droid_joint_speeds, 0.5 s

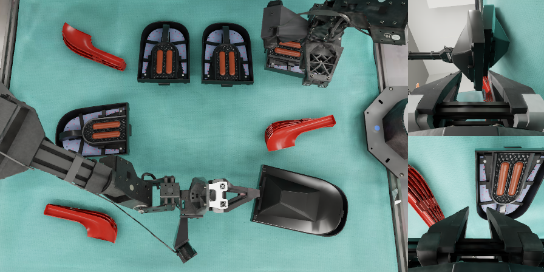R joints -28 -8 41 -1 56 -20, 129 -232 97, 2 0 -100, 99 -13 2, 26. L joints -22 39 18 -29 -54 109, -140 -109 82, 3 -99 -12, 6 12 -99, 40. Camera -192 -10 791, 23 -1 -97, 1 -100 1

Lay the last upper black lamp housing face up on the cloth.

[0.00, 0.00, 0.00, 0.00, 0.00, 0.00, 0.63, 0.01, 0.03, -0.06, 0.01, 0.03, 0.01, 0.40]
